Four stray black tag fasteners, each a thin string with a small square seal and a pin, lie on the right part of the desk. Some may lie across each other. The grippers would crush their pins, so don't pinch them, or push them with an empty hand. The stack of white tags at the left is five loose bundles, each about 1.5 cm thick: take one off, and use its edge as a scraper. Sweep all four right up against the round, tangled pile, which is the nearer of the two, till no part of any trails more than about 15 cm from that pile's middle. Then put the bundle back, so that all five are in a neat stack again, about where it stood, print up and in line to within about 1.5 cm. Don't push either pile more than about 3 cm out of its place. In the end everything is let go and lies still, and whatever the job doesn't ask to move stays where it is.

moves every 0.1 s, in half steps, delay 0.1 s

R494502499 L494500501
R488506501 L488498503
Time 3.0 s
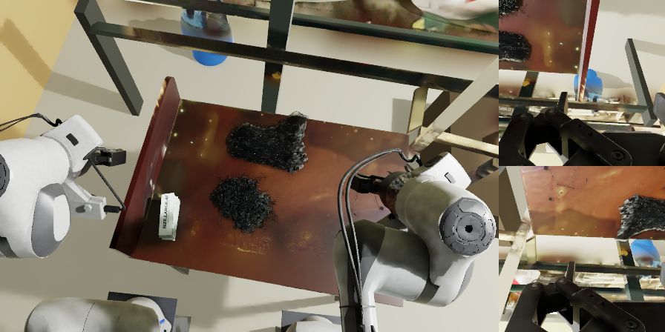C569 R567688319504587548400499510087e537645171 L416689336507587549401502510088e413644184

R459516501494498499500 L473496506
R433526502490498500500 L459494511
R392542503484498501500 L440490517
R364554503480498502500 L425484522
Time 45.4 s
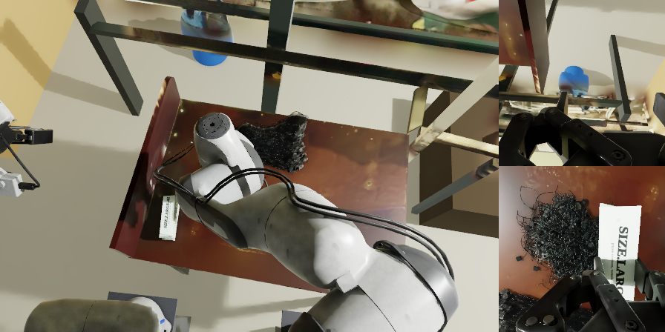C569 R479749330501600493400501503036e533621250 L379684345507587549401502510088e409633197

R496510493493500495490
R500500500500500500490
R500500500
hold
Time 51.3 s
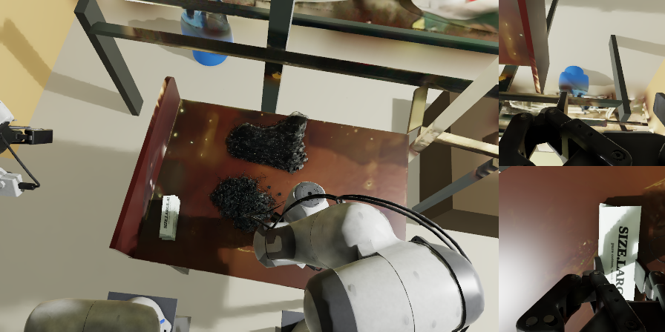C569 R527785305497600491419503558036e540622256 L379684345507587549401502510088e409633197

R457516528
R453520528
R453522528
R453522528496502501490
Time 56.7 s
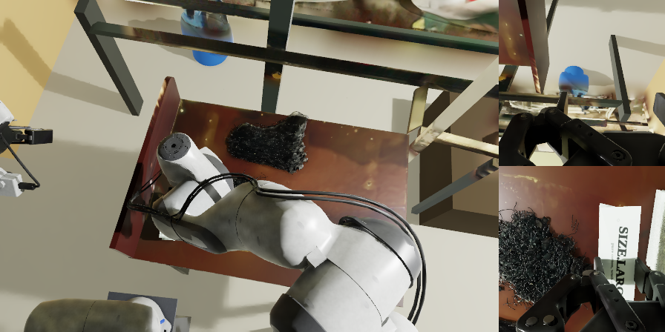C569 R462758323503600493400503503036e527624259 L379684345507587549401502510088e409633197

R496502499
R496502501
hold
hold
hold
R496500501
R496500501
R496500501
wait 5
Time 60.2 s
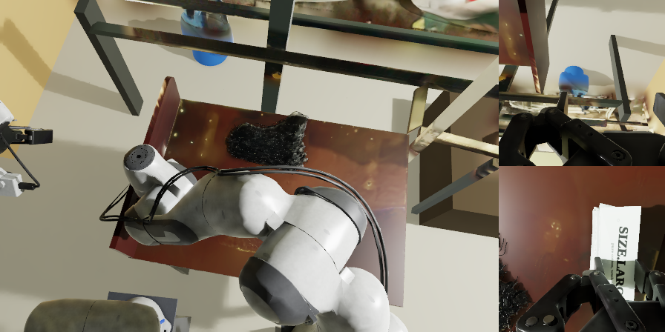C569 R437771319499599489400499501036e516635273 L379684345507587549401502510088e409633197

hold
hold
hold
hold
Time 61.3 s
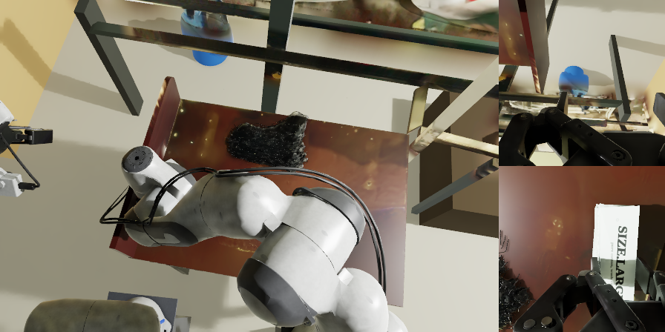C569 R438771319500599490400500501052e515635272 L379684345507587549401502510088e409633197

R502500500500500500506
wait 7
R502486500
R502474500
R502442500
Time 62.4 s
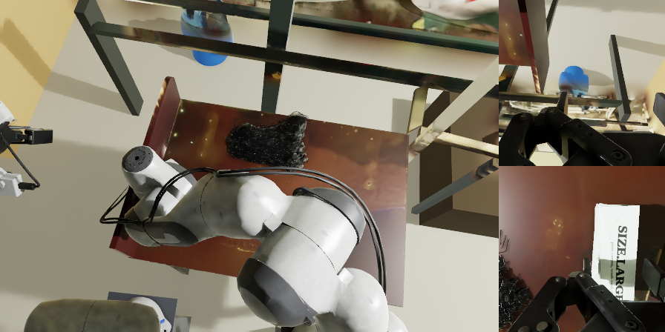C569 R438771319500600490400500501058e516634272 L379684345507587549401502510088e409633197

R503414495
R518388488498500500510
R531374481496500501510
R546378474494498501519
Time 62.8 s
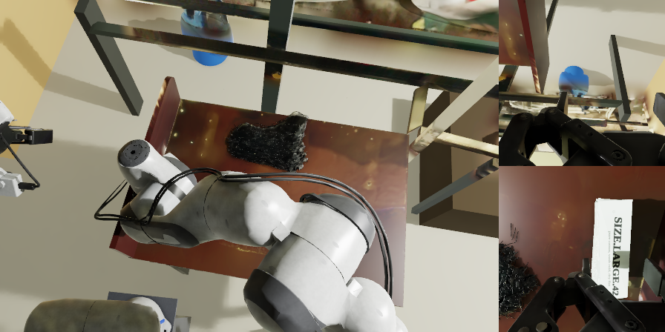C569 R439759321500600492400500502068e519630266 L379684345507587549401502510088e409633197

R559388469494496501510
R558408465494496501516
R554424466497496503506
R542444467497496503508
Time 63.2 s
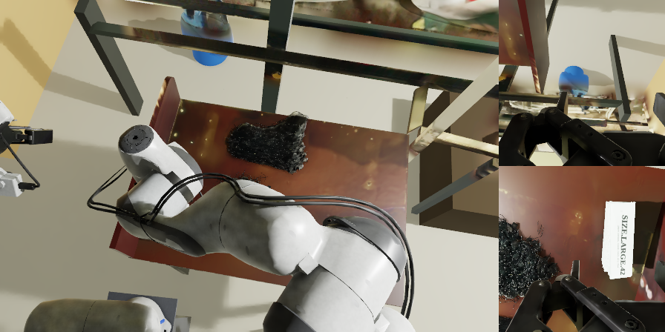C569 R446744320501600491400501502085e525624256 L379684345507587549401502510088e409633197

R532460469497496503500
R521476473495496503500
R511488477495496503500
R504494481495496503500
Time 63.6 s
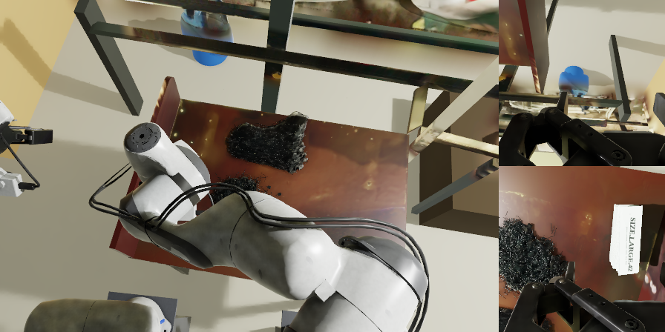C569 R450739319501600492400501502087e528622251 L379684345507587549401502510088e409633197

R502496481495496503500
R500496482495498503500
R498496482495498503500
R501494485495498503500
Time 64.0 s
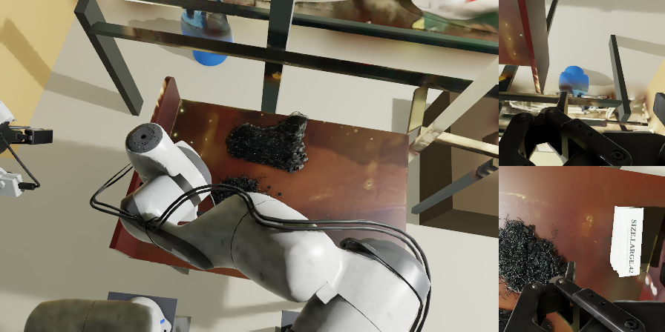C569 R450739317500600491400500502087e528621250 L379684345507587549401502510088e409633197

R500496490
R501496496
hold
hold
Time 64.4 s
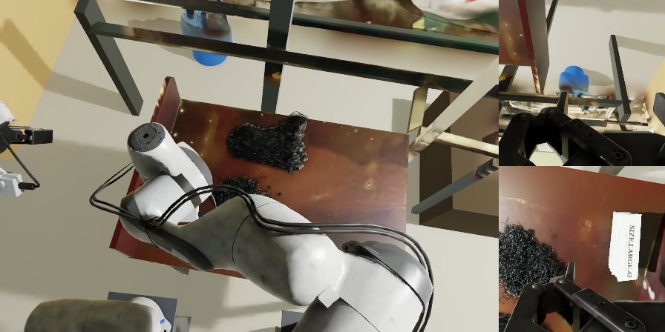C569 R450738316499599490400499501087e528621249 L379684345507587549401502510088e409633197

hold
hold
hold
hold
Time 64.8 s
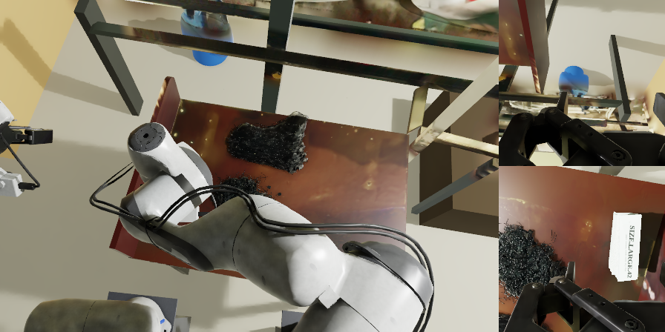C569 R450738316499599489400499501087e528621249 L379684345507587549401502510088e409633197

hold
hold
hold
hold
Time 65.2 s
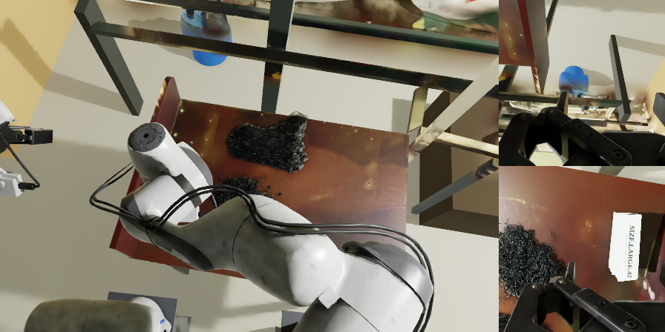C569 R450738316499599489400499501087e528621249 L379684345507587549401502510088e409633197

hold
hold
hold
hold
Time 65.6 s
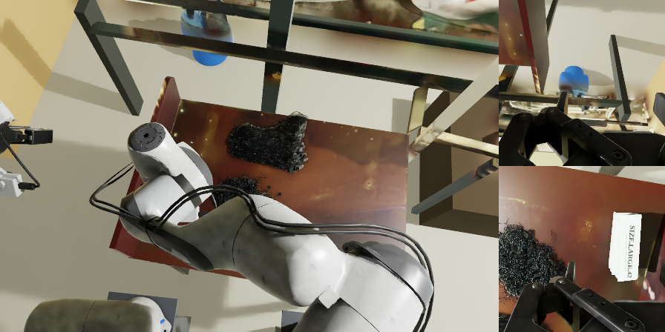C569 R450738316499599489400499501087e528621249 L379684345507587549401502510088e409633197

done
